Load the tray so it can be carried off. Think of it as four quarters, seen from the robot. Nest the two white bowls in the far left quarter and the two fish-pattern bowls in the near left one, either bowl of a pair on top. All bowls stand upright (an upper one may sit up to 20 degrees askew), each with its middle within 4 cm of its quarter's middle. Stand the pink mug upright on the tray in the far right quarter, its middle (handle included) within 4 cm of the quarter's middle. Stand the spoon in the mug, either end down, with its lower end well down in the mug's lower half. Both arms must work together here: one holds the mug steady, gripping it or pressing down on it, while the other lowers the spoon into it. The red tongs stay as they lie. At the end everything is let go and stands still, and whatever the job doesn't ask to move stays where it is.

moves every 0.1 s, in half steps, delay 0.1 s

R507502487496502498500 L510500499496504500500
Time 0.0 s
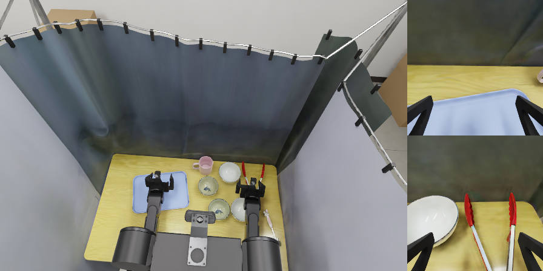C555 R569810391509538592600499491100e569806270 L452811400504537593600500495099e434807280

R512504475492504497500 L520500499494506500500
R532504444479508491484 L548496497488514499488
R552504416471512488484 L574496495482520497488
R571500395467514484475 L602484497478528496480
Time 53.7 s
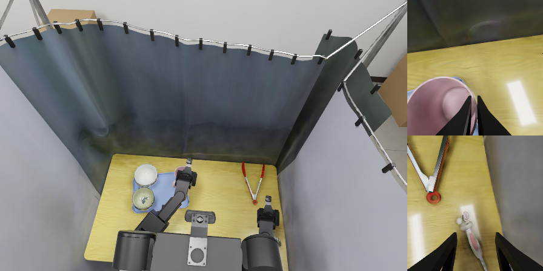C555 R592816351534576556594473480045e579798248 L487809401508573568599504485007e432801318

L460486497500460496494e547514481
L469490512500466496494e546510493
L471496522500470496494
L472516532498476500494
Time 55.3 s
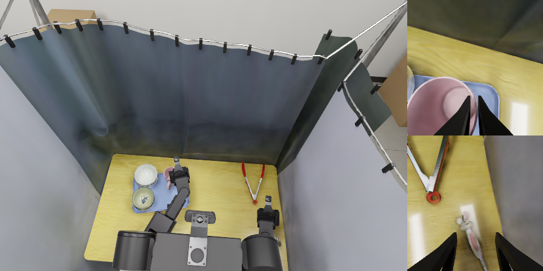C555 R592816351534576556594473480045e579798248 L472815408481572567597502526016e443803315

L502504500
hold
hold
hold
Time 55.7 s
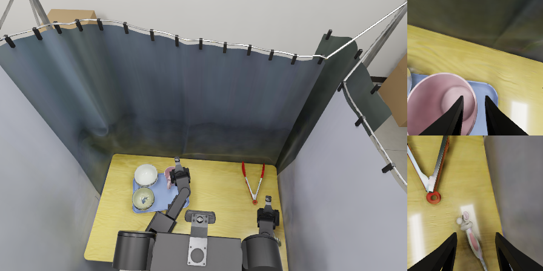C555 R592816351534576556594473480045e579798248 L472816408481572566597502526025e444803315

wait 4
L502488500
L502478500
L502460498504502500500
L504446496510502499500
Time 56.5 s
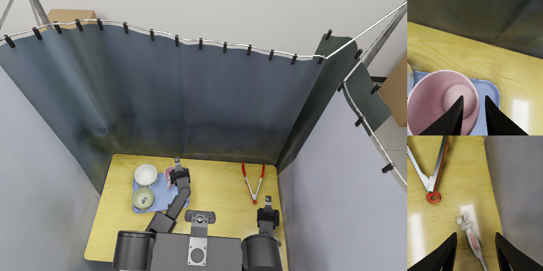C555 R592816351534576556594473480045e579798248 L472816407480574564596503527025e443803315

L512452477520508501500
L521474454524516500500
L519506427526520502500
L507522421528520504500
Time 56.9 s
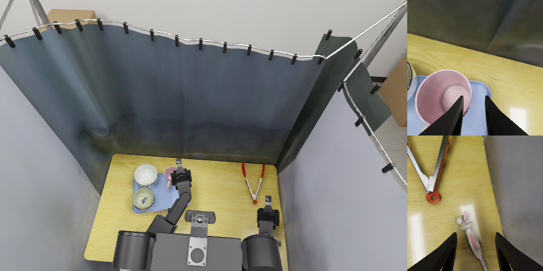C555 R592816351534576556594473480045e579798248 L476809402484564575598500521025e442805309

L483526421530524504510
L467526422534526504510
L441524428535522508514
L442526438528522506509
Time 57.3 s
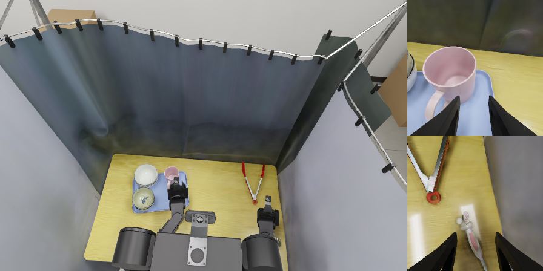C555 R592816351534576556594473480045e579798248 L473815388496544590600498505036e429805289

L447514458524516504510
L444510468518512505506
L459504481512508503506
L465506486506504506500
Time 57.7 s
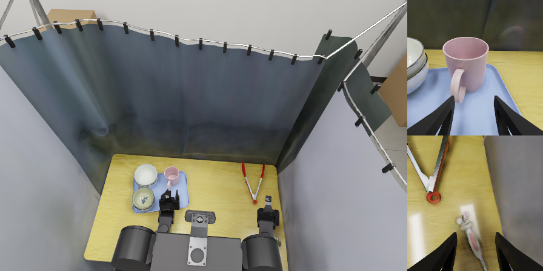C555 R592816351534576556594473480045e579798248 L465819380507529596600499493047e415800277

L482500495
L488500497
L488500499
L488500499
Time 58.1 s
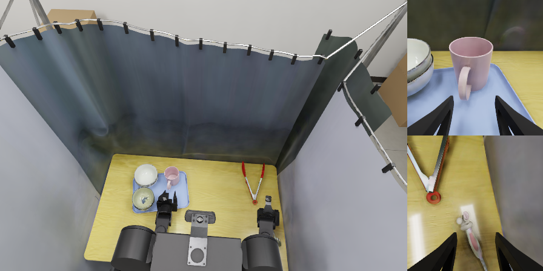C555 R592816351534576556594473480045e579798248 L464819379508527596600499492049e412799275

L488500499
L488500499
L492500499
hold
hold
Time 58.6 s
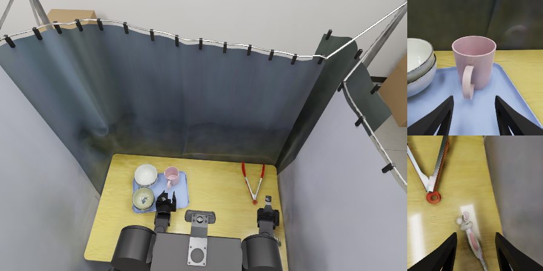C555 R592816351534576556594473480045e579798248 L462820379507527596600501492049e411798275

hold
R500502500498496500500e500500500
R500508496494492498500e494500496
R505512488490488499500e485500491
R505518480488482499500e477502486
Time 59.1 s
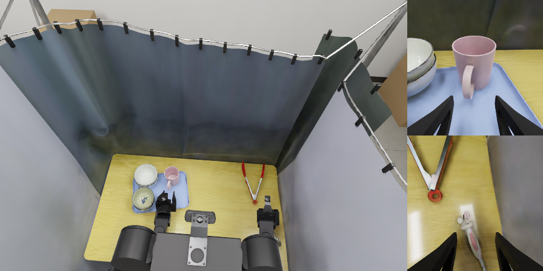C555 R592816351532577556594470486045e578798248 L462820379507527596600501492049e411798275

R504524474486480499500e467502480
R502532464482480499500e464502478
R504532464484482501500e467502482
R504528466486486503500e471500484
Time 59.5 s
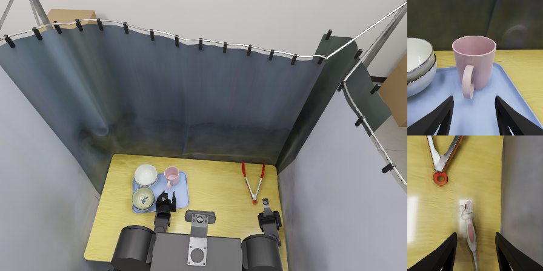C555 R592819346524581553594467508045e574798245 L462820379507527596600501492049e411798275

R502524474490494503500e477500490
R501516486e487500493
R497514492
R497512492
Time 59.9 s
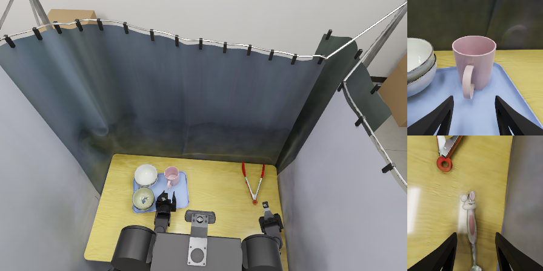C555 R592821344523583551594467512045e572798244 L462820379507527596600501492049e411798275

R497512492
R497512492
R497512492
R498508494
R500504498
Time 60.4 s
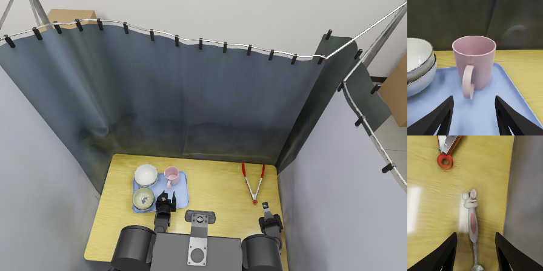C555 R592822343522584550594468512045e571798243 L462820379507527596600501492049e411798275

hold
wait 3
R502508504498500500500 L501502508
R502516506494498500500 L501508516
R505534514486496503492 L502514534
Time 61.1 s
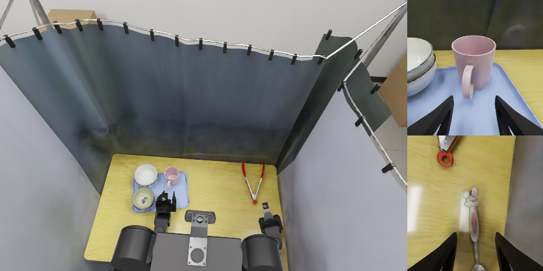C555 R592823343522585549594469512045e571799244 L462820379508527596600500492049e411798276

R508542526482494503492 L502522552
R508540532484492503492 L502522554
R508536528486492501500 L505522546
R505526518490494499500 L510518529
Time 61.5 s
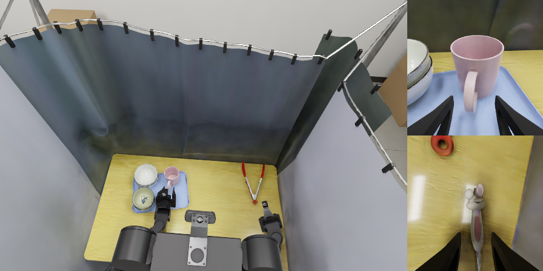C555 R594833345518591538595474517033e574800250 L461824387508527596600502492049e412799281

R503514516494494498500 L511512521
R503502512498494498500 L511504513
R505496512 L511502509
R505494512 L511500507502500496468
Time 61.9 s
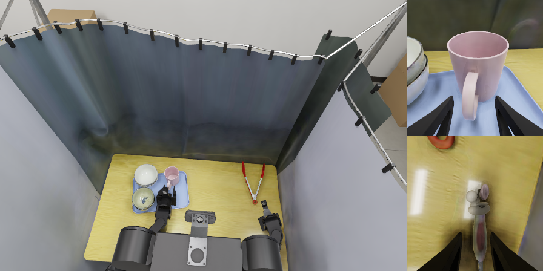C555 R594835346517592535595475519033e575801252 L461825389507527596600502492049e413800283

R503494512 L511498507502500496468
R503492512 L509500507500498498480
R503494508 L508500505
R500496504 L508498505
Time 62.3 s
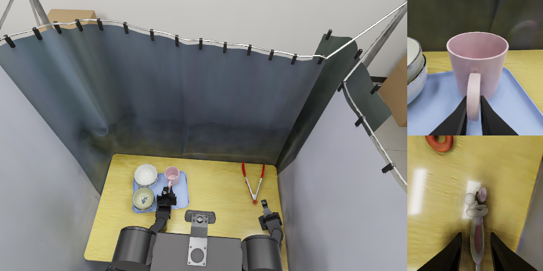C555 R594835347518592535594474520033e577801253 L462825389508527596600501492015e413800284

L504498502
hold
hold
L502500500500500500484
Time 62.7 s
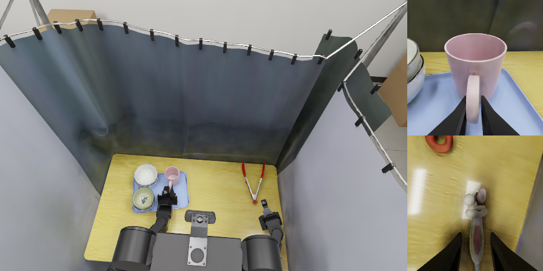C555 R594835347518592535594474521033e577800253 L463825390508526596600500492016e414801284

L502500500500500500484
L500500500500500500490
L500500500500500500490
L500500500500500500490
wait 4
R500504502
R502510504
R504514504
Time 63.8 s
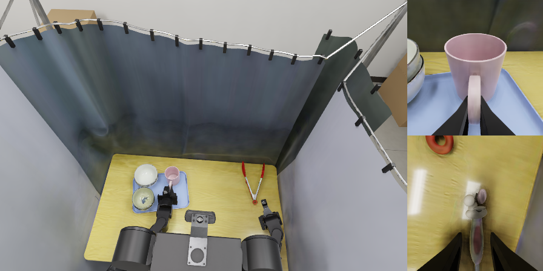C555 R594834348517592536594474521033e577800253 L463825390508526596600500492011e415801284

R504518502
R506520500
R504520502
R506520500
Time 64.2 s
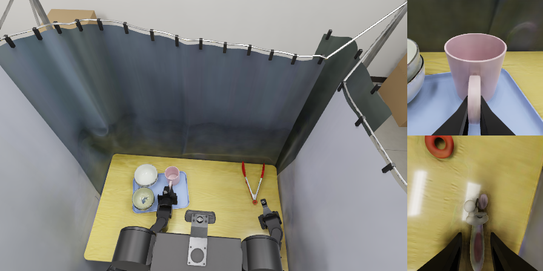C555 R594836349517591537594474521033e577801254 L463825390508526596600500492011e415801284

R506520500
R506520500
R506520502
R500500500500500500500
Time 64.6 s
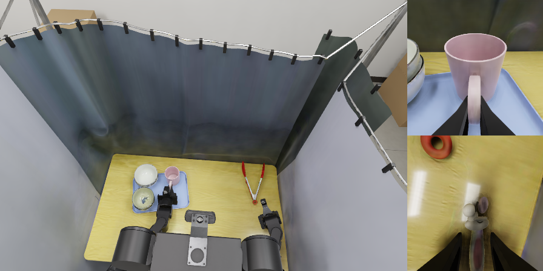C555 R594838350517591538594474521033e577801254 L463825390508526596600500492011e415801284

R500500500
hold
hold
R502504500500500500467
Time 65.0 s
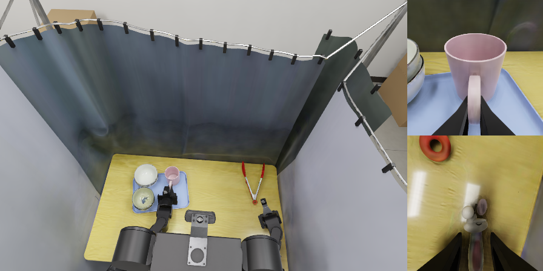C555 R595838350517591538594473521033e578801255 L463825390508526596600500492011e415801284

R502506500500500500467
R502508498500500500481
R502508496500502500488
R502508494498502500488
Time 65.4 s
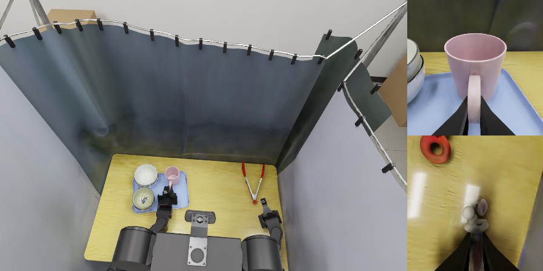C555 R594837351517591539594473521014e578801255 L463825390508526596600500492011e415801284

R500508494496500500488
R500498494
R502486496
R494462500
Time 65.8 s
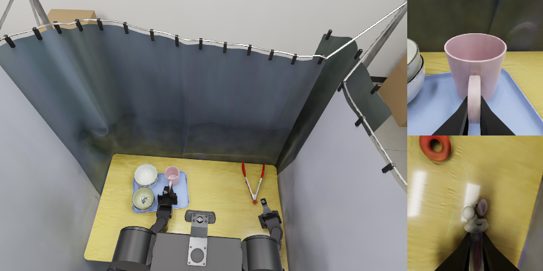C555 R594838350516592536594475522014e578801255 L463825390508526596600500492011e415801284

R492444503
R493450511508500497490
R501470510508502497490
R502490502
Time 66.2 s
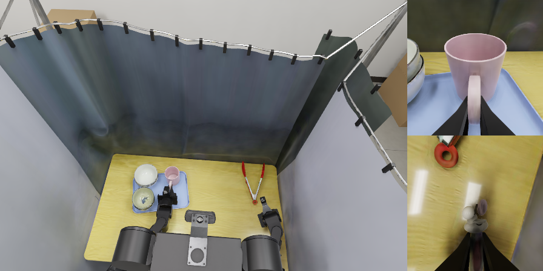C555 R593832350516592536594474523014e578801255 L463825390508526596600500492011e415801284

R502492500
R502492500
R504492500
R504494500
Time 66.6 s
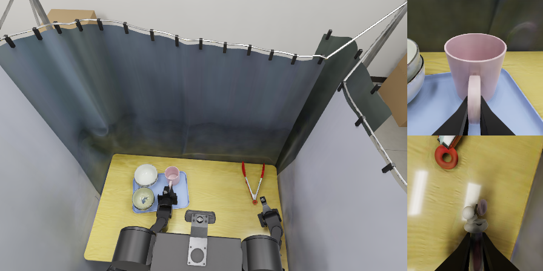C555 R593831350517591537594474523014e578801256 L463825390508526596600500492011e415801284

hold
hold
hold
hold
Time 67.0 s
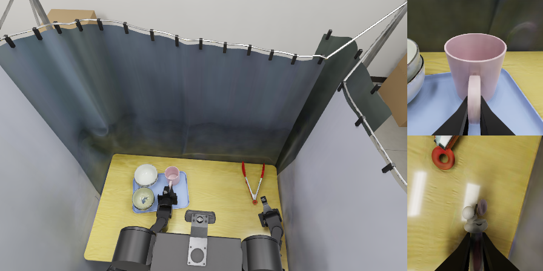C555 R593831350517591537594474522014e577801255 L463825390508526596600500492011e415801284

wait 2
R486494505502498502490
R475488510504494506490
R445476522511490511490
R424468531515486515490
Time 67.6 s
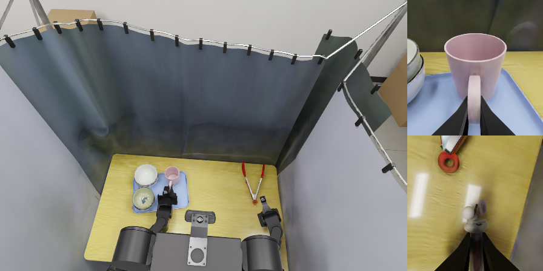C555 R590829351514591540594475522014e575802256 L463825390508526596600500492011e415801284

R393456541521480521490
R377450547524476522490
R371446549526474524490e478512526
R371444549526474524490e478512530
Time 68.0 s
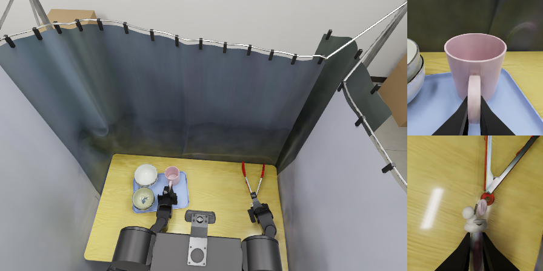C555 R572821358498585552594484530014e570804259 L463825390508526596600500492011e415801284

R375446545524474522490
R371444547526476524490
R369444545526474524490
R371446543524474524490
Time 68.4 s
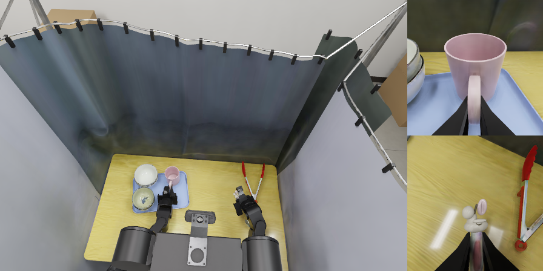C555 R546810368474571565590494543014e563806266 L463825390508526596600500492011e415801284

R371446543524474524490
R369448543524474526490e479506552
R369454541520474525490e488504555
R372466537517474521490
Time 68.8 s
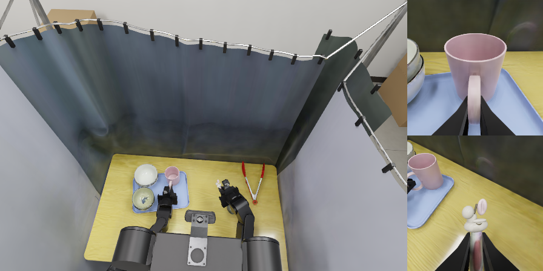C555 R522797377452551571583498556014e556808275 L463825390508526596600500492011e415801284

R372464541520474523490
R368464539518474525490e481500567
R371466541518474523490e495496577
R370470537517472519490
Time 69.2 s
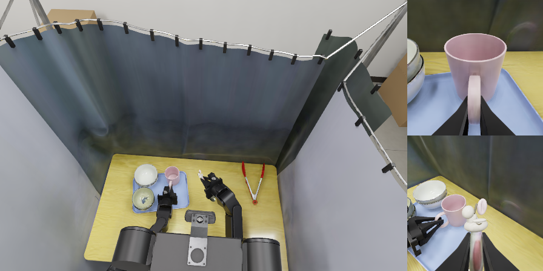C555 R502787385436531571575502566014e552808285 L463825390508526596600500492011e415801284

R374476541515474517490
R369472543515476519490e480482592
R371476547513478515490e489474603
R375490549511478509490
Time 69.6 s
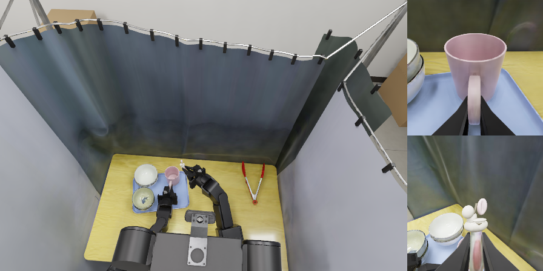C555 R476774395422506562563500578014e548805303 L463825390508526596600500492011e415801284

R424512533502488504490e499476568 Le498500500
R430516529498490502490e498474564
R428514533502488500490
R435522547500492496490
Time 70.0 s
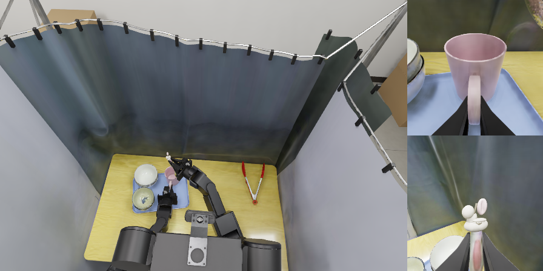C555 R464771401419499558558500581014e546801316 L463825390508526596600500492011e415801284

R458518527498496496490e506474554 Le498500500
R459520515496494498490e513474547
R469528510498494494490
R484534523495500492490
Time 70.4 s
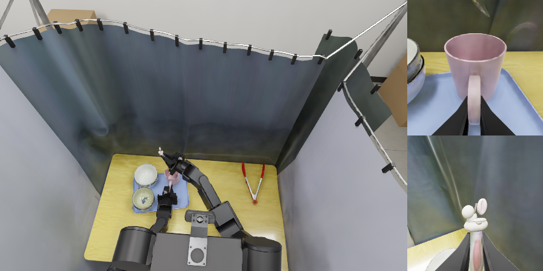C555 R455770407417497556556500583014e545795326 L463825390507526596600500492011e415801284

R489528509496498494490e513488521
R490522501496498496490e515490517
R494516496500496494490
R506524502498498494490
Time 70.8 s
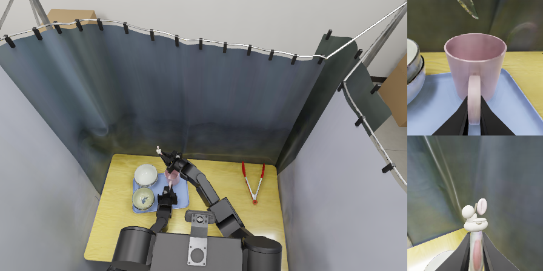C555 R452770409417497556556500583014e545793330 L463825390507526596600500492011e415801284

R506524502
R504522502
R502518502
R502512500
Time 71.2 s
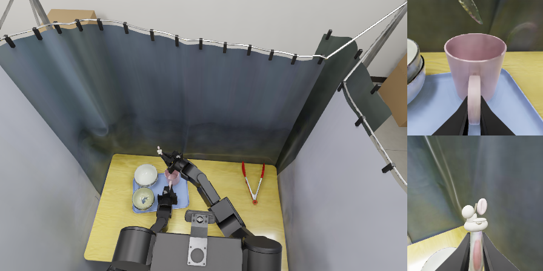C555 R453772409417499556556500583014e547793330 L463825390507526596600500492011e415801284

R500506500
hold
hold
hold
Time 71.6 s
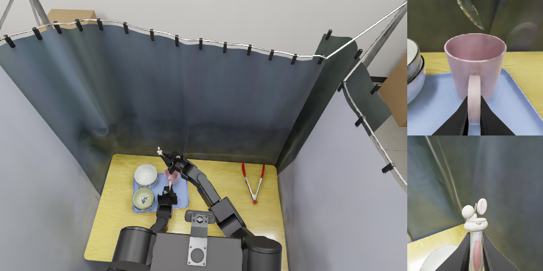C555 R453774409417500556556500583014e547793330 L463825390507526596600500492011e415801284

hold
R502510500 L500502500
R502520502498500502490 L500504500
R506544506494502502490 L500506500
R508562505490502505490e520498503 L500508500
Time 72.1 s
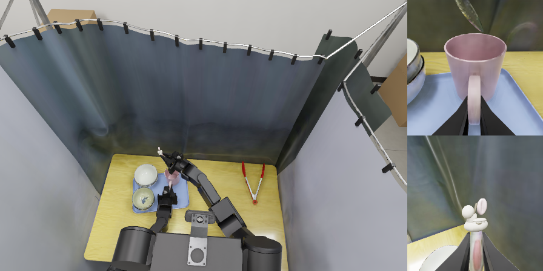C555 R453775409417498555555500583014e548793330 L463825390507526596600500492011e415801284

R510574505488500503490e524498504 L500508500
R510586503490498497490 L500506498
R511570511488502503490 L500506498
R507566508488502505490 L500506498
